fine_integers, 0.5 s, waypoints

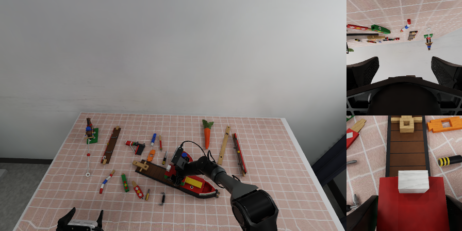R 382 -17 72, 24 60 -77, 93 -36 1, 66. L 177 300 130, 93 1 -36, 3 99 11, 100. Camera -43 -37 890, 70 2 -71, 3 -100 0
38212,-1687,7232,-21803,-14913,-7975,6600,17669,29960,13010,1059,19334,815,9980

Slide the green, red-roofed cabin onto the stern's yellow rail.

36924,-4608,7138,-21747,-14999,-7824,2479,17672,29955,13017,1058,19333,811,9980
